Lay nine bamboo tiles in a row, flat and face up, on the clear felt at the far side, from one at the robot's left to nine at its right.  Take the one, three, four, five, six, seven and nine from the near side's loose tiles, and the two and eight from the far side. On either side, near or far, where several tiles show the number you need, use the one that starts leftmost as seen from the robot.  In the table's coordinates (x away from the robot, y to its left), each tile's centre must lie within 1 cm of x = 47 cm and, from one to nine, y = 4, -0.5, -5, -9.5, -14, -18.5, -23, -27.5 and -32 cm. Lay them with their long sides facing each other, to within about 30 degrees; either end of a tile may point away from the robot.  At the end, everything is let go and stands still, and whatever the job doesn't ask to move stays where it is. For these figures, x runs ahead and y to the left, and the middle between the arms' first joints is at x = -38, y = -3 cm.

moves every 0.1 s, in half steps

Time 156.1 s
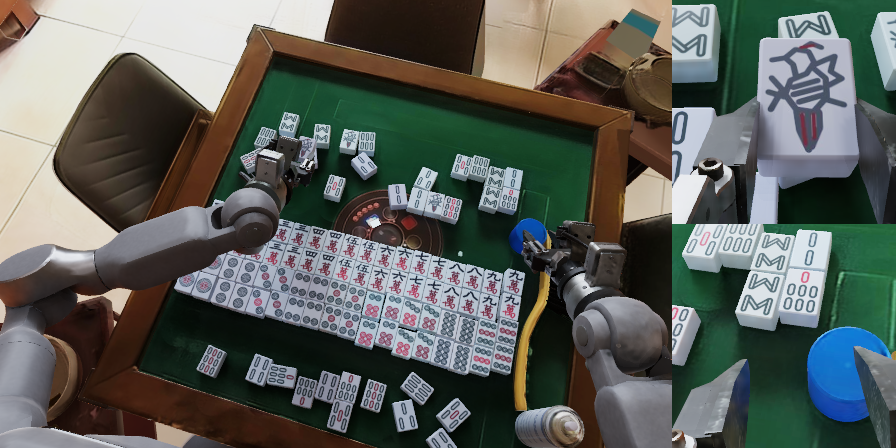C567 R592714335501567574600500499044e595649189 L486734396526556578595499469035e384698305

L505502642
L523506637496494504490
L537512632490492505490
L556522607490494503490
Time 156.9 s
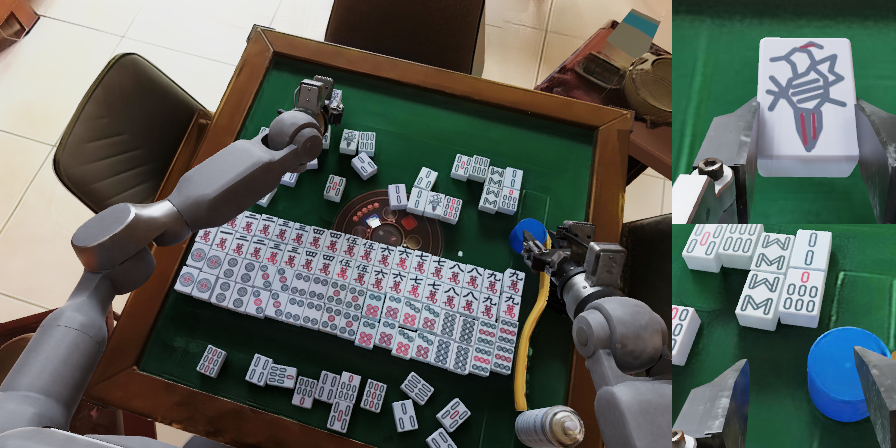C567 R592714335501567574600500499044e595649189 L501744430521563575596499473035e416687315

L498540498e506496500
L502520500
L502512500
L502508500
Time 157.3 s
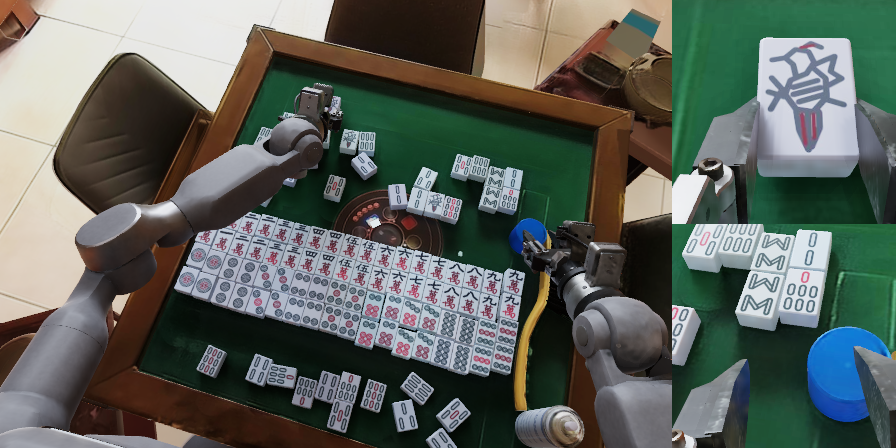C567 R592714335501567574600500499044e595649189 L500748430521563575596500473035e417687315

L502506500
L502504498
hold
L502504500500500500514e500488506
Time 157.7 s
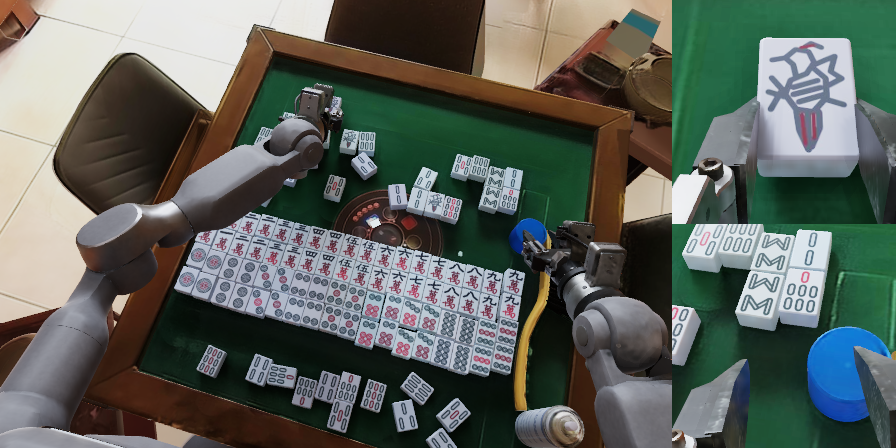C567 R592714335501567574600500499044e595649189 L501749430522563574596499473035e417687315

L502504500500500500511e500486506
L498498504502500502508
hold
hold
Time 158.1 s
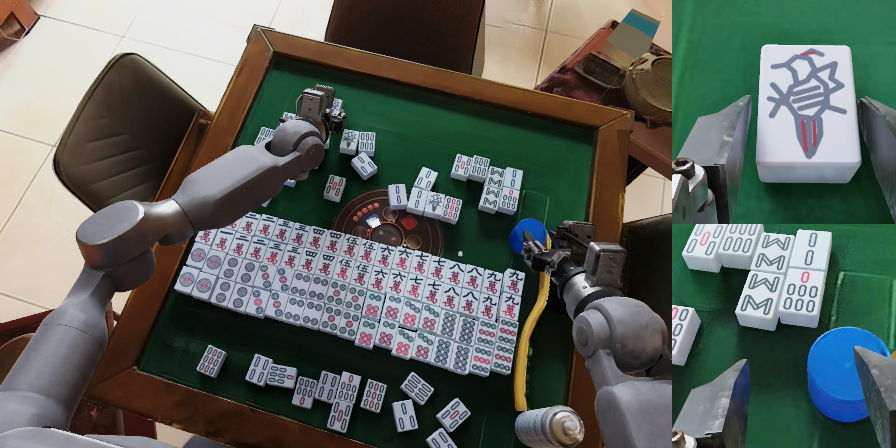C567 R592714335501567574600500499044e595649189 L501749430521563575596500473044e417685316

hold
L498494500
L498484500
L496458496
L496436492
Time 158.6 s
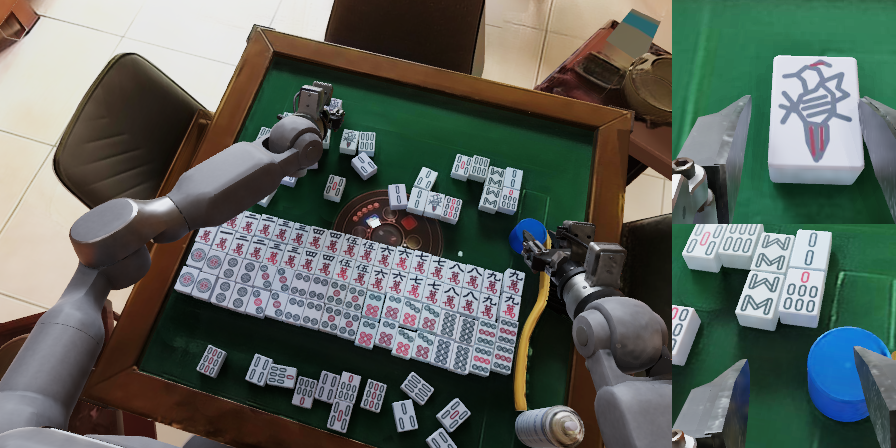C567 R592714335501567574600500499044e595649189 L499744429520563575596500474044e413684316

L468438458498502500500
L440454423494504502500
L423478402492504502500
L430492388492506500500e375504477
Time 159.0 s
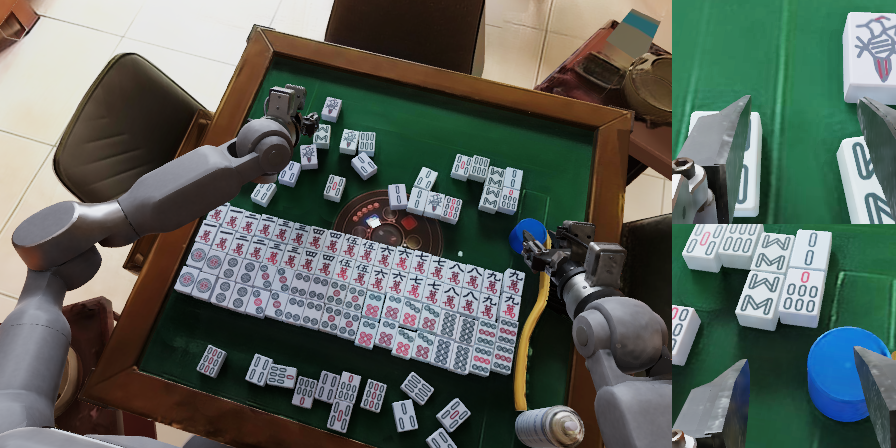C567 R592714335501567574600500499044e595649189 L484736416519567572597500474044e393684315

L432504388492506500500e383498472
L427508396492506502500
L458516426494506502500
L482520459
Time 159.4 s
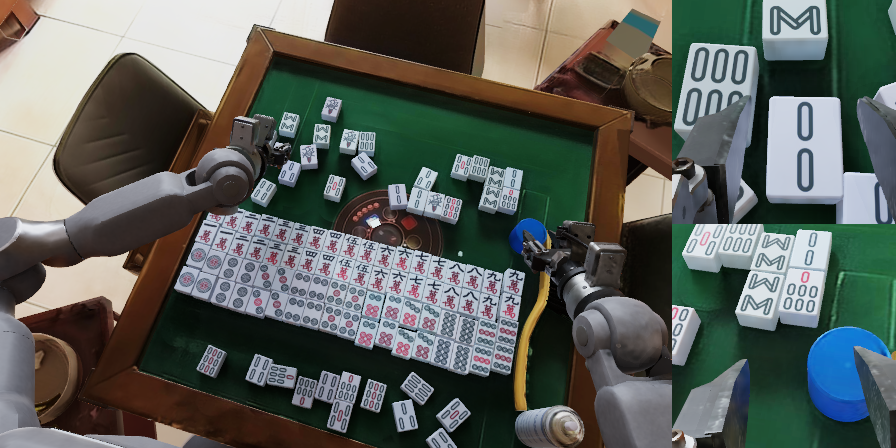C567 R592714335501567574600500499044e595649189 L471739399520570568596500472044e375684310

L497514480
L496508492e494492502
Le500490504
hold
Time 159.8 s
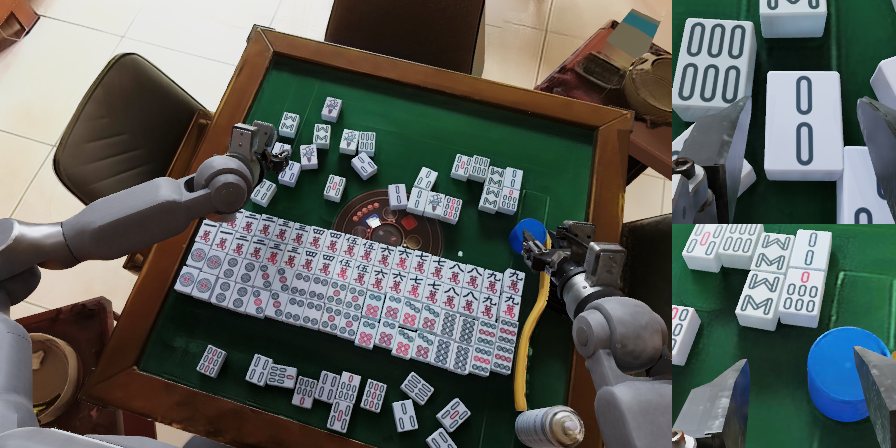C567 R592714335501567574600500499044e595649189 L471740398520571568596500472044e374684309

hold
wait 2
L507508512
L515516527
L509528522
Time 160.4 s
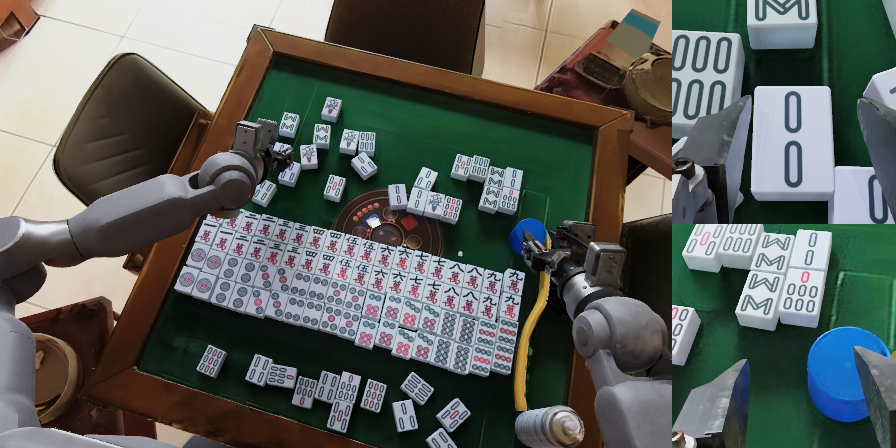C567 R592714335501567574600500499044e595649189 L473742400521570568596500471044e376684310

L501534512
L498534504e508496504
L500532498e506494504
L498516502
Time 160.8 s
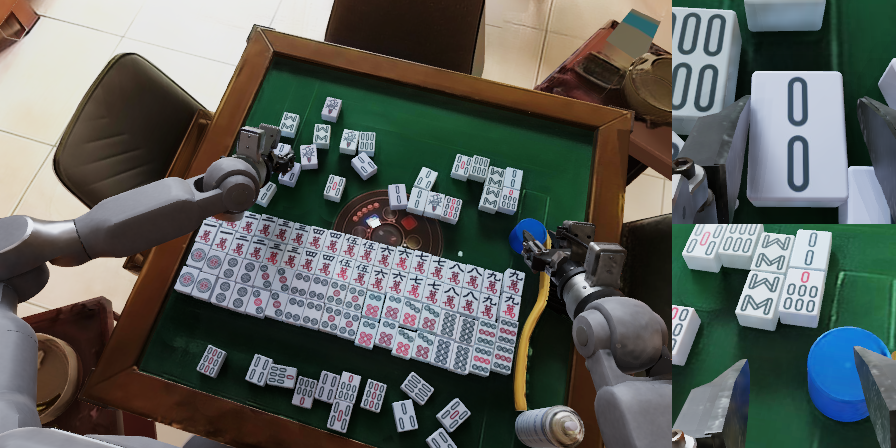C567 R592714335501567574600500499044e595649189 L473748401520571568596500471044e377684311

L500506502
L502502502500498500477
L502500500500498500477
L502498500500500500484e502486506
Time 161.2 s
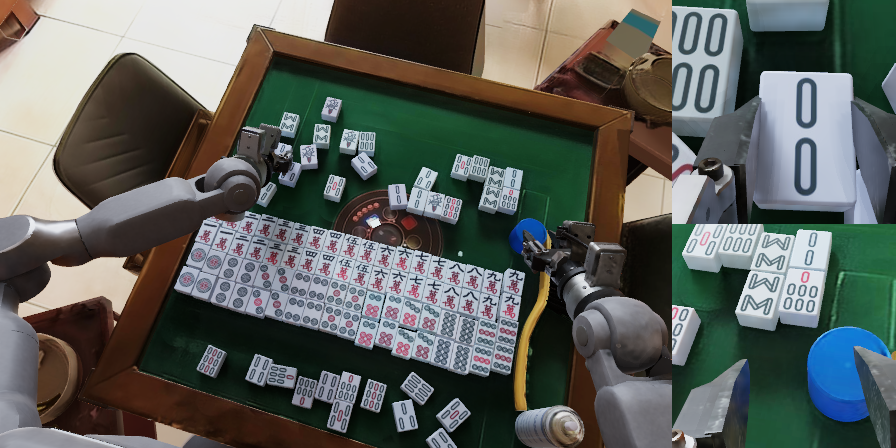C567 R592714335501567574600500499044e595649189 L473748401520571568596500472035e377684311

L502498500500500500488e500484506
L500482500500500500488
L498468500500500500488
L500458502
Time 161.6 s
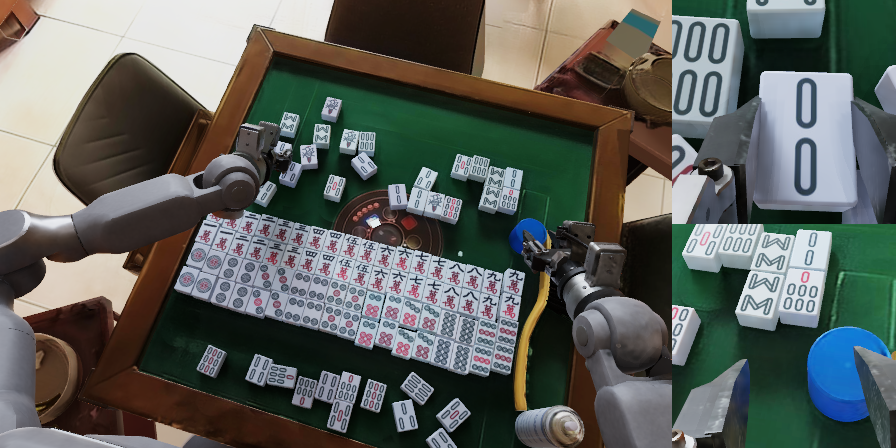C567 R592714335501567574600500499044e595649189 L473745401520571568596500472035e377681312

L502456504
L502474502
L500488502
hold
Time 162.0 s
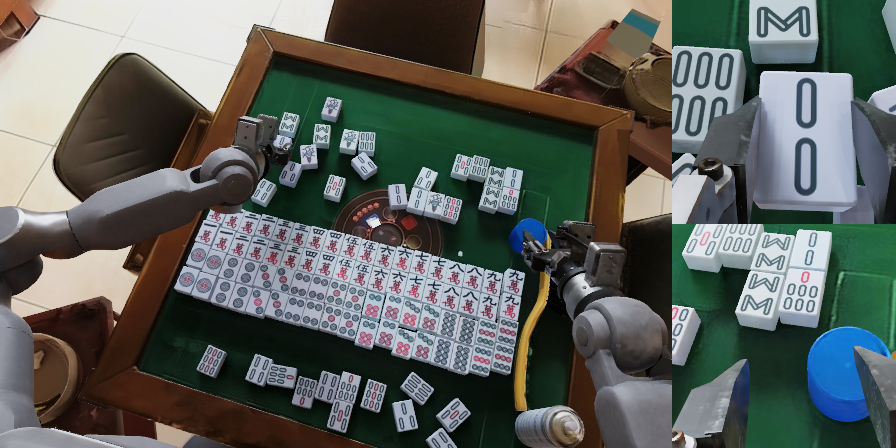C567 R592714335501567574600500499044e595649189 L473740401520570568596500472035e377679312

hold
L506486504
L513472511
L556464541504502498490
L589466565508504498490
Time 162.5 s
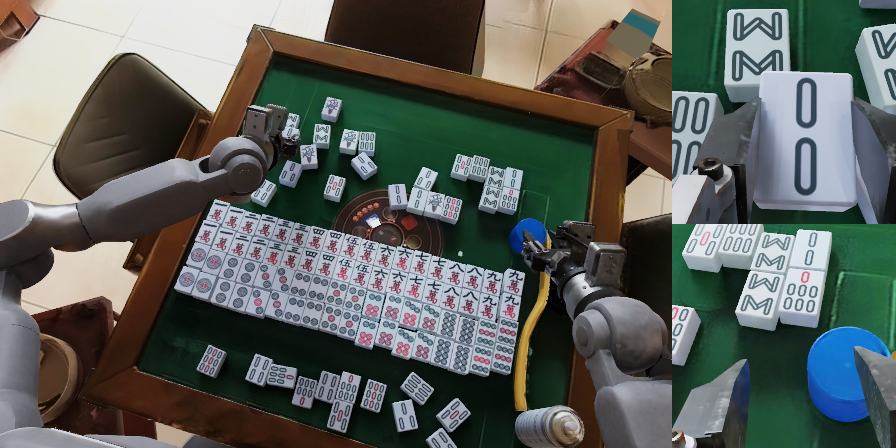C567 R592714335501567574600500499044e595649189 L481736406521569569596500470035e384678315

L606480578508504498490
L602494585508502498490
L598508587508502498490
L595512589508502498490
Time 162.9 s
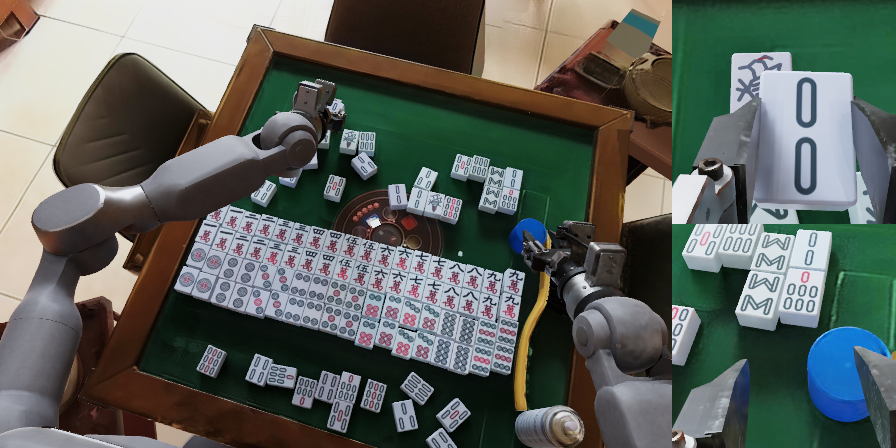C567 R592714335501567574600500499044e595649189 L506734421527565571594499465035e408676319

L564534569
L529554550504496500490
L498558530
L489556509
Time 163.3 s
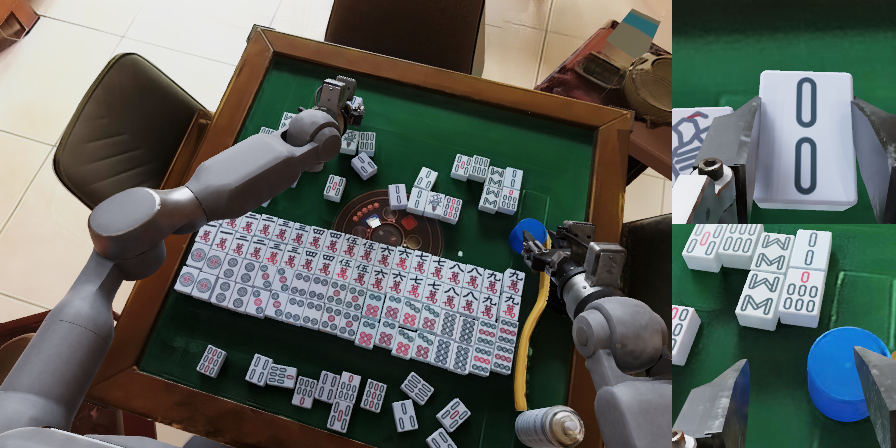C567 R592714335501567574600500499044e595649189 L513743429527563573594499466035e425677317

L494534504
L500520500
L502510498
L500506500
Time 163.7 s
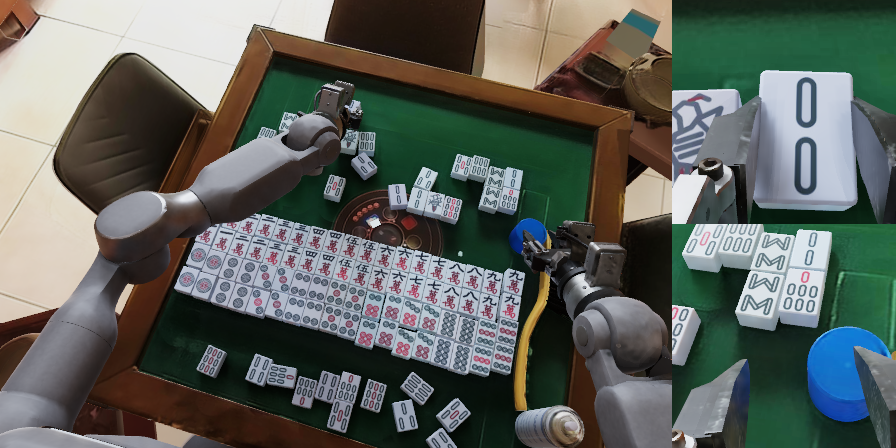C567 R592714335501567574600500499044e595649189 L512746430526563573594500466035e426679317

L502506498
L502504498
L502504498500500500514
L502504500500500500507
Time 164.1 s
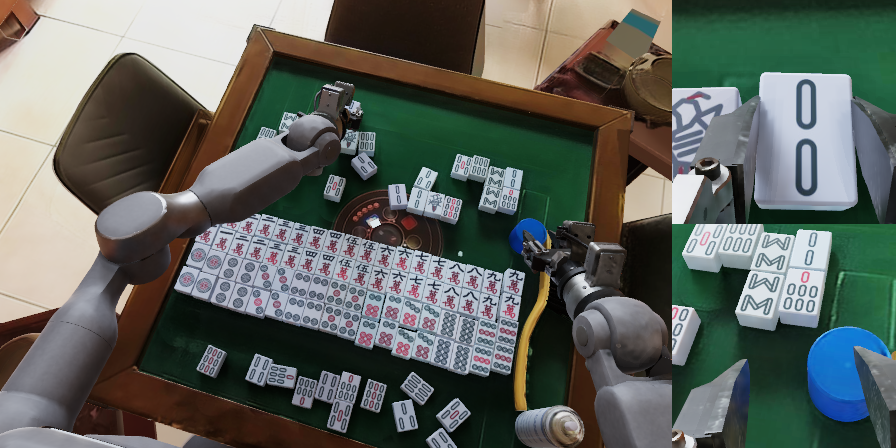C567 R592714335501567574600500499044e595649189 L512747430526563573594500466039e426679316

hold
hold
hold
hold
hold
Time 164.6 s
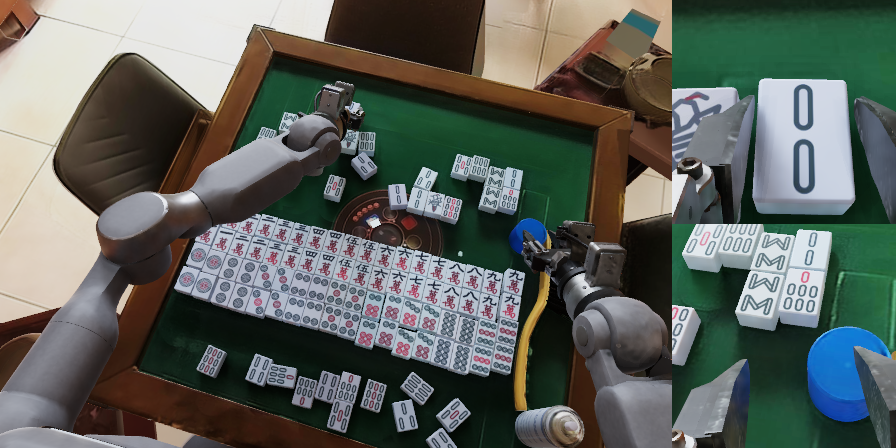C567 R592714335501567574600500499044e595649189 L513747430526563573594500466041e426679316

hold
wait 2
L500492498
L500486498
L488464495498500502500
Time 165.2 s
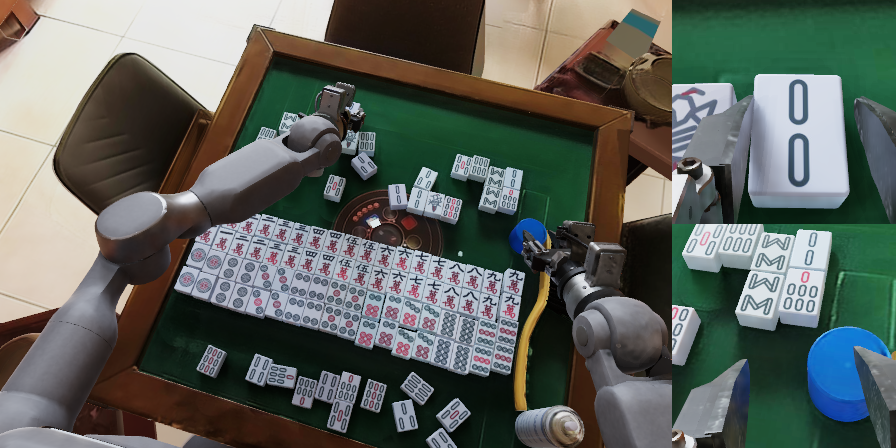C567 R592714335501567574600500499044e595649189 L512746429526563573594500466041e424679317

L476442495496498502500
L443444485490496503511
L416462468482496505511
L398480463480494505508
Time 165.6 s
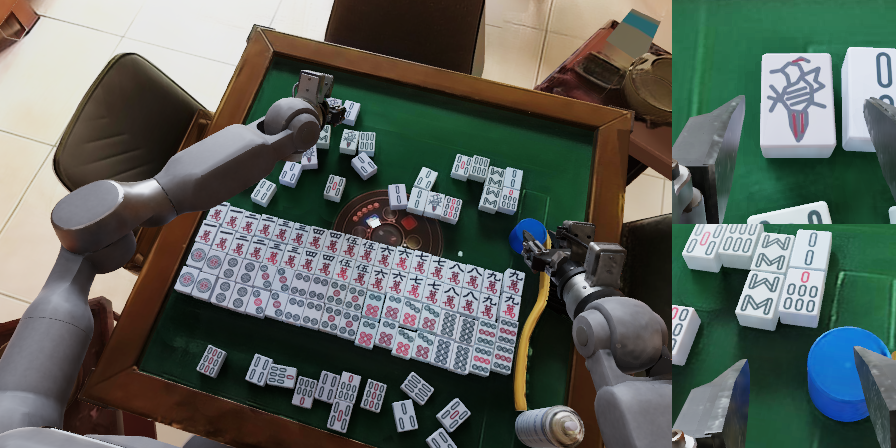C567 R592714335501567574600500499044e595649189 L497739424520572567595501470050e411675320

L398486461480494505500
L406498459480496505500e420476502
L410504465482496505500e428470500
L439508481490498505500
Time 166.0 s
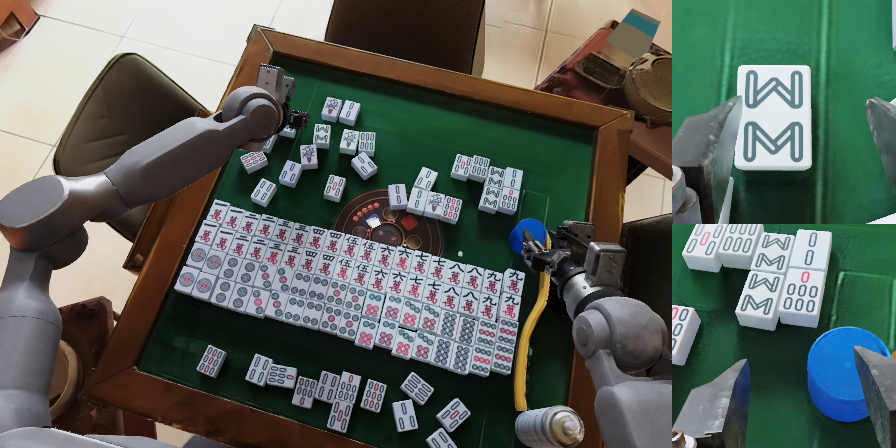C567 R592714335501567574600500499044e595649189 L477740417515581557597500474051e395671320

L472512491
L494510492
L496504496e496484504
Le500482504
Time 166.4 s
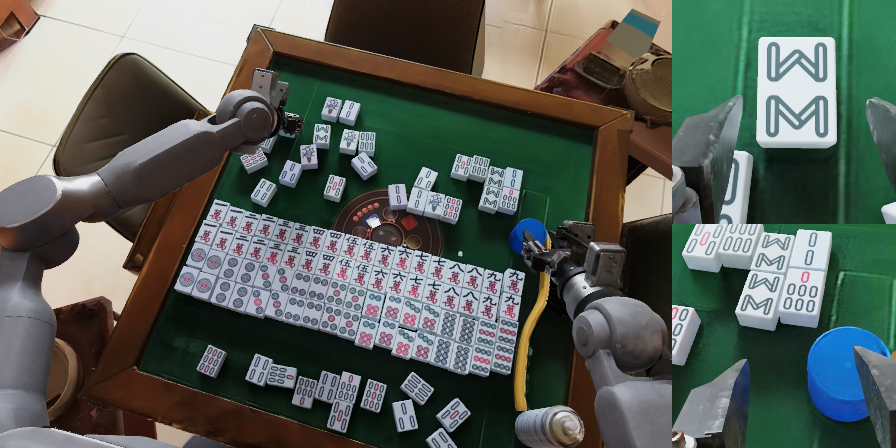C567 R592714335501567574600500499044e595649189 L475742416515582555597500474051e393670320

L498494504
L500494502
L498496502
L498496502
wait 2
L498496502
L498496502
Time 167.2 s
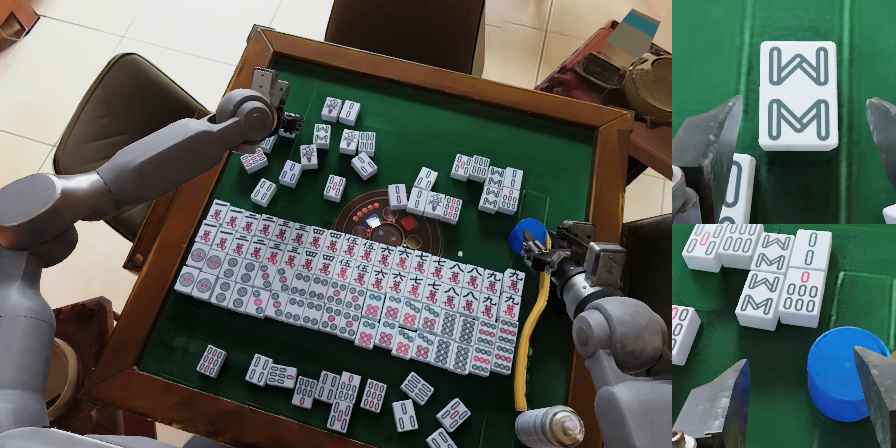C567 R592714335501567574600500499044e595649189 L475741416515582556597500474051e393669320

hold
hold
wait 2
L501510510
L503518520498498500500
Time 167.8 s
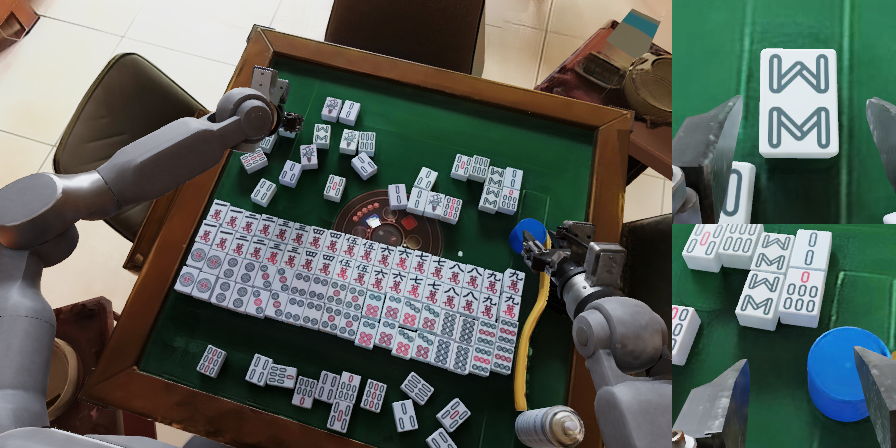C567 R592714335501567574600500499044e595649189 L476742418515582556597500474051e394669320

L501528518
L499534510e516490505
L496538502e508486504
L494528502
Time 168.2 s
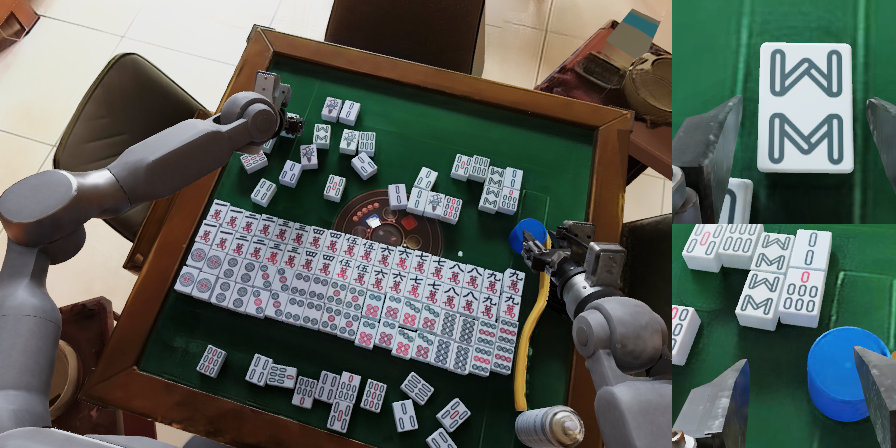C567 R592714335501567574600500499044e595649189 L476748419514582555597500475051e397668321

L500514502
L502508500
L502504500500500500470e504482504
L500504500500500500470e504478504
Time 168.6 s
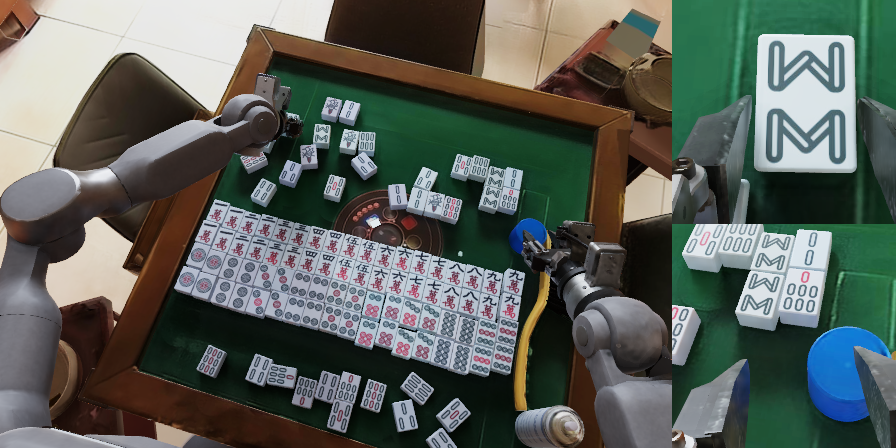C567 R592714335501567574600500499044e595649189 L476750419515582555597500475039e398667321

L498496502502500502479
L502494502502500500489
L502480500500500500489
L500466500500500500489e498468504
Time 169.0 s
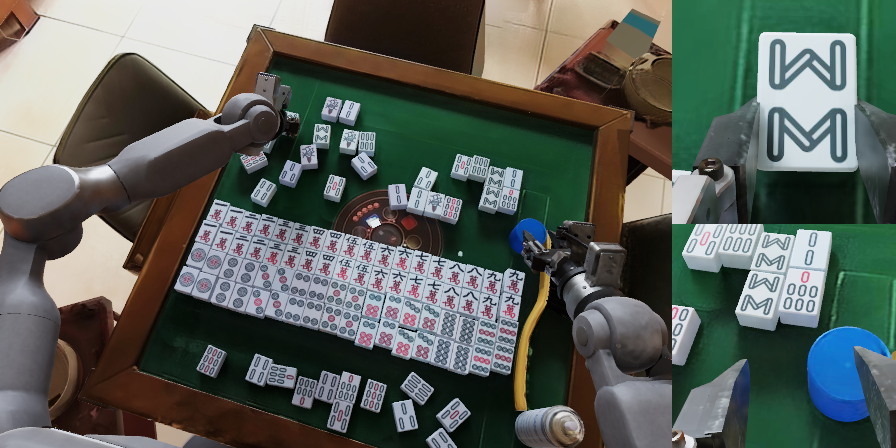C567 R592714335501567574600500499044e595649189 L476748419514582555597500475035e398664321

L502458504e496462504
L500458504
L500478500
L500492500
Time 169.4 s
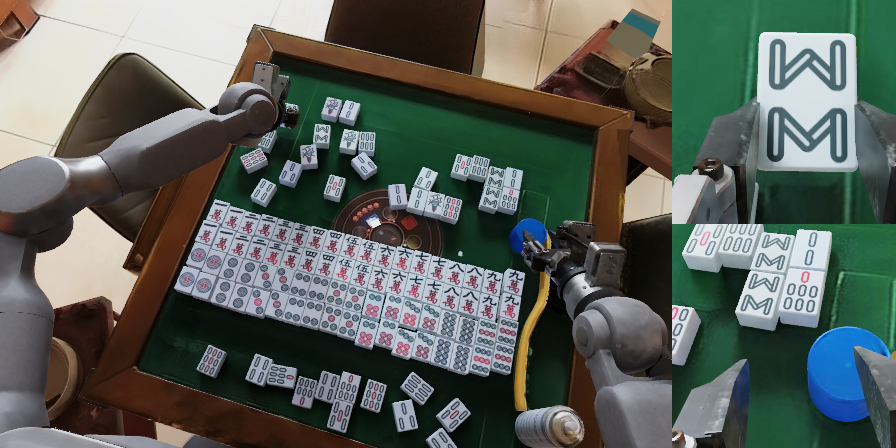C567 R592714335501567574600500499044e595649189 L476742419514582556597500475035e397659322

hold
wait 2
L502486494
L503472488
L511462446
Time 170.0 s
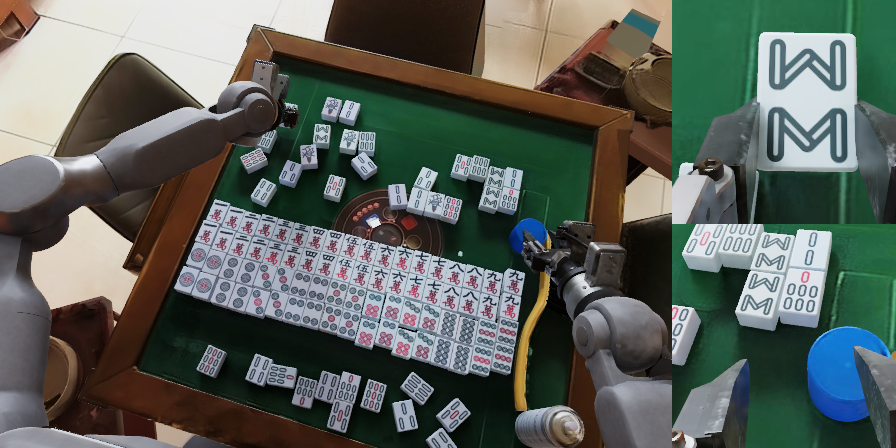C567 R592714335501567574600500499044e595649189 L475738417513582556597501476035e394658322

L517462405
L531478371500506498490
L537490360500508498490
L534502356500508500490
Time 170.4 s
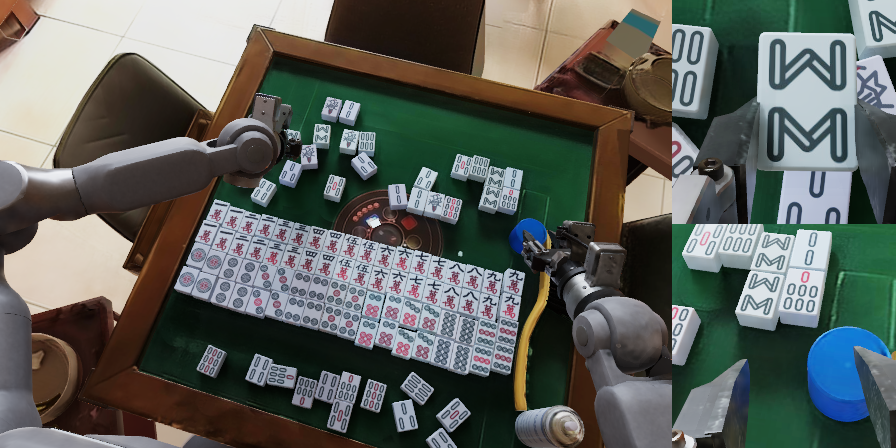C567 R592714335501567574600500499044e595649189 L478734393514582556597501476035e385657320

L532506357500508500490
L527526367498506500490
L522540379
L512554427e500540496
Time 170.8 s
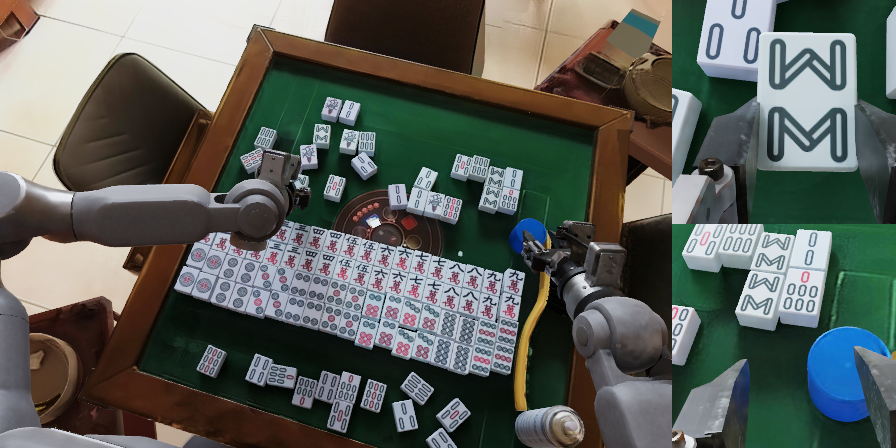C567 R592714335501567574600500499044e595649189 L483739370515582556596500474035e383660319

L510556470e502540496
L500548496
L502536500
L502524500
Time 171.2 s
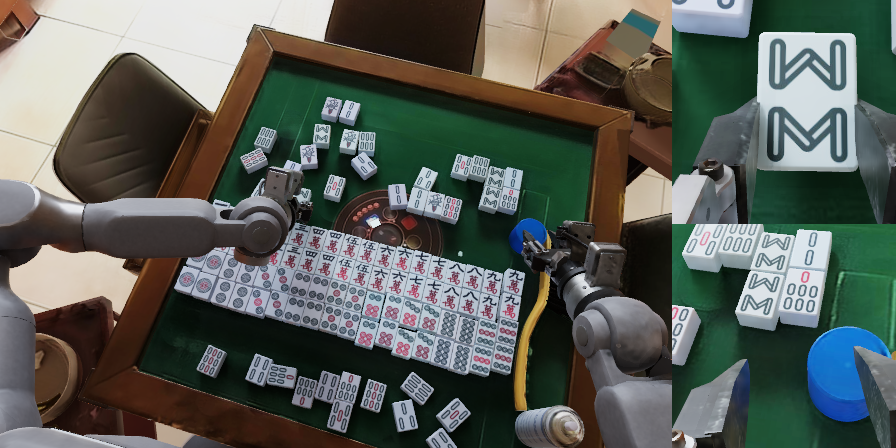C567 R592714335501567574600500499044e595649189 L483747368515582555596500473035e384665318

L502516498
L502510500
L502508500
L502506498500500500514
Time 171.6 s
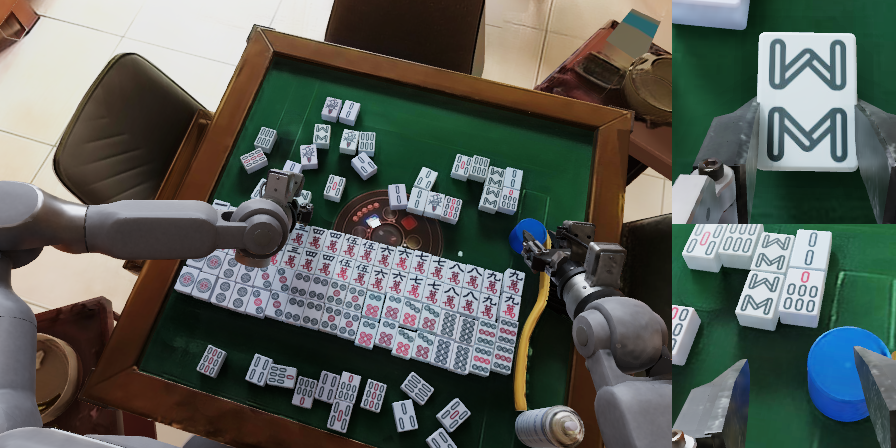C567 R592714335501567574600500499044e595649189 L483748368515582555596500473035e384666318

L502504498500500500511
L502502500500502500508
hold
hold
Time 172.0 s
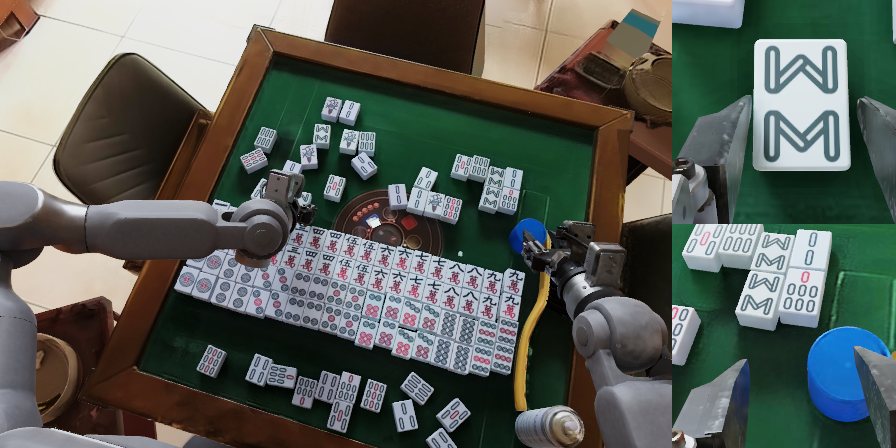C567 R592714335501567574600500499044e596649189 L483749367516582555596500472044e384666318

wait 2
R480506505500502500507 L500494500
R459510510498504500507 L500486500
R413520521496502502506 L496460500
R384526530494504502500 L492436502502500498500
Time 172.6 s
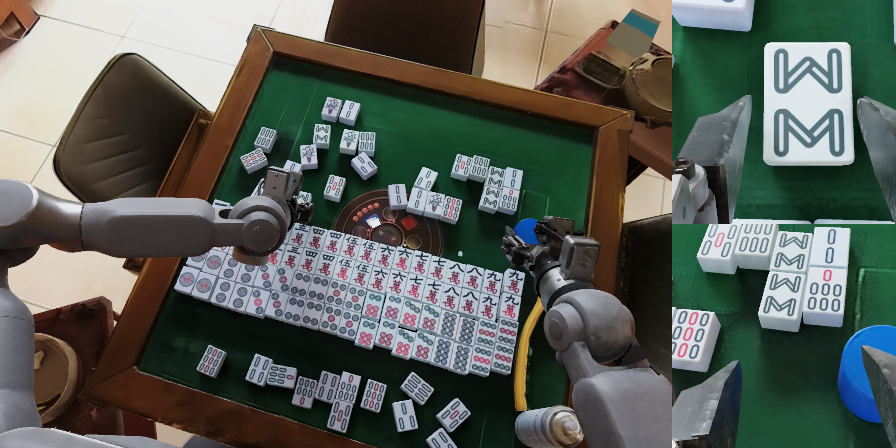C567 R583716338505568573600500493051e596647196 L482744367515582555596501472044e381664317

R362532533492504500500 L451422509510504495500
R356530534492502500500 L409424513516508495500
R352532534492502500500e487450637 L381436512518510493500
R356528536492504500500e472448649 L379444508520512493500
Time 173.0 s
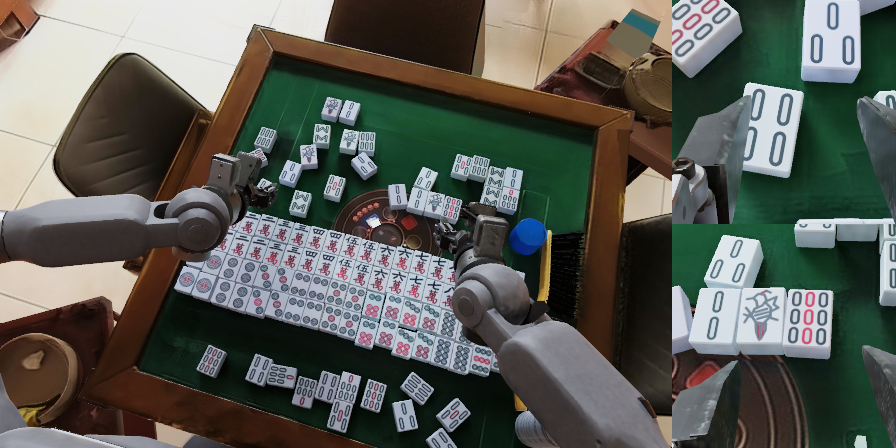C567 R556722345508572569599501487051e595640219 L463729372522574564595500467044e359657307

R358528535492502498500 L369454507520512493500e356502384
R360526537494504500500 L374456505519512491500e367506367
R358528535492504502500 L376460505517510491500
R360526539492504500500e416486646 L379458510517510491500
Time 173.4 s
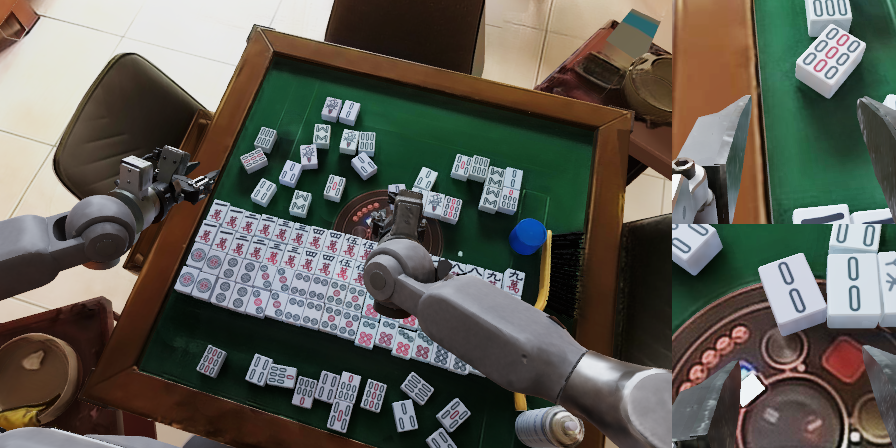C567 R529728352511576564598500482051e584636249 L436719375533562571591500459044e334656282

R360524541494506500500e403490639 L409470507512506495500
R362526541494506500500 L436482505508502496500
R362530539494506502500 L478490499
R362532539494506502500 L490500499
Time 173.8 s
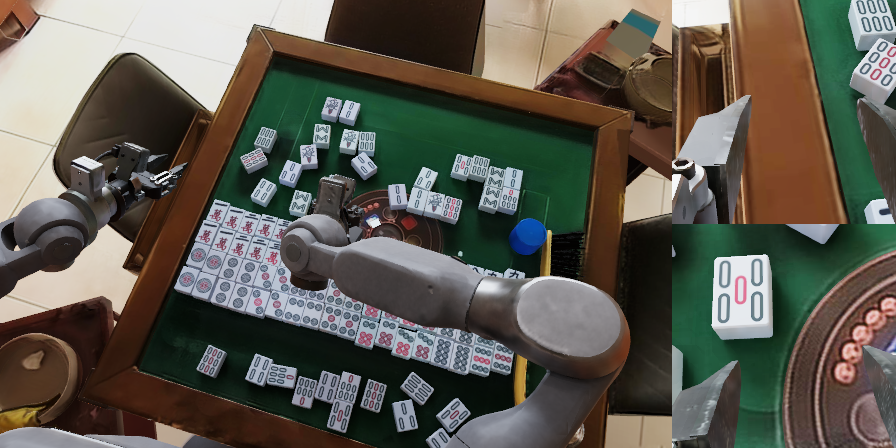C567 R502733360515579560597500477051e563637273 L425715376535557574590500457044e326654268

R372538535494506502500
R384544532496506502500
R431538518
R468528506
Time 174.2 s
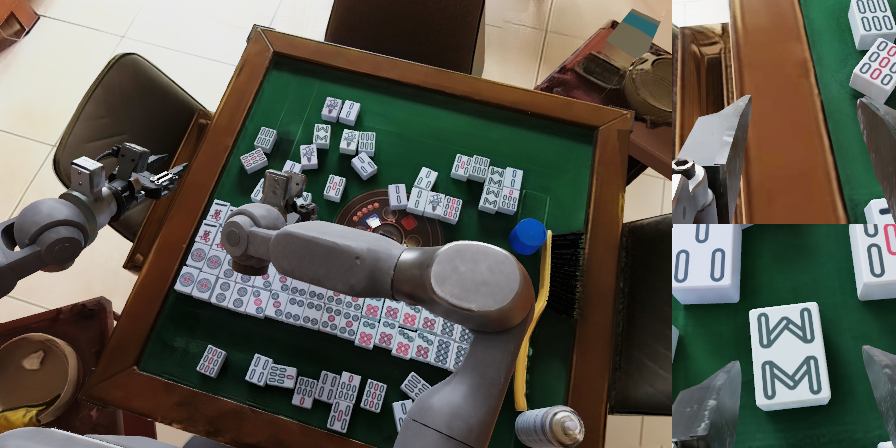C567 R483741365516580557597500474051e546644285 L425716376535557574590500457044e326654268

R496514504
R498506502e504518500
Re506516498
hold
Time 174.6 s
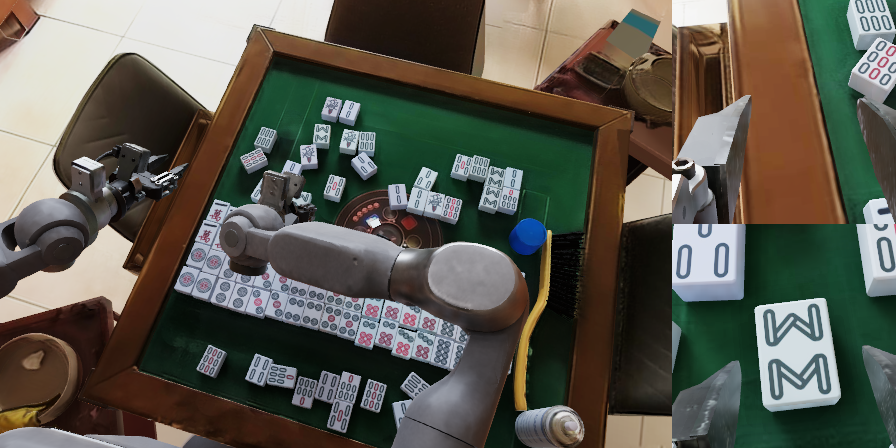C567 R482742365516580557597500474051e546646286 L425716376535557574590500457044e326654268

hold
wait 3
R502508508
R503518518500498500500
R501528514
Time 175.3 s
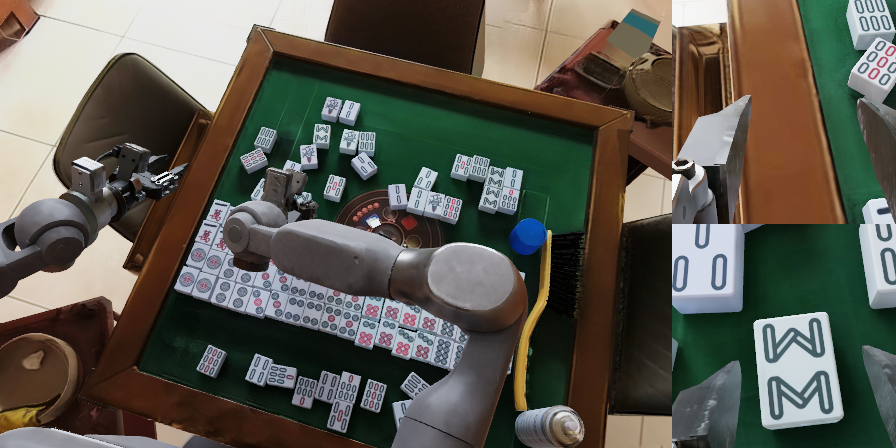C567 R483744367515580558597500474051e546648286 L425716376536557574590500457044e326654268

R500536506
R496536500e498532502
R498530498e500532500
R496520496
